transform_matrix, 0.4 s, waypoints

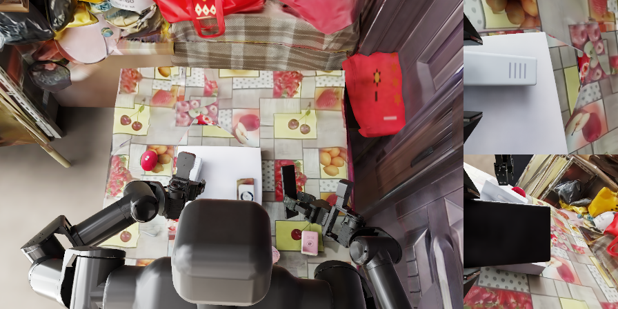R 310 -195 150, 50 76 -41, 35 -61 -71, 75. L 349 134 117, 52 -9 -85, -17 -99 0, 71. Camera 24 -21 1380, 32 2 -95, 7 -100 0
right matrix: 0.795 0.346 0.498 0.310 -0.212 -0.611 0.763 -0.195 0.568 -0.712 -0.413 0.150; gripper: 0.075
left matrix: 0.838 -0.172 0.517 0.349 -0.145 -0.985 -0.092 0.134 0.525 0.002 -0.851 0.117; gripper: 0.071

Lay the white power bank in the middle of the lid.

right matrix: 0.796 0.345 0.498 0.310 -0.213 -0.611 0.763 -0.195 0.567 -0.713 -0.412 0.150; gripper: 0.034
left matrix: 0.832 -0.182 0.523 0.360 -0.155 -0.983 -0.097 0.143 0.532 -0.001 -0.847 0.104; gripper: 0.073
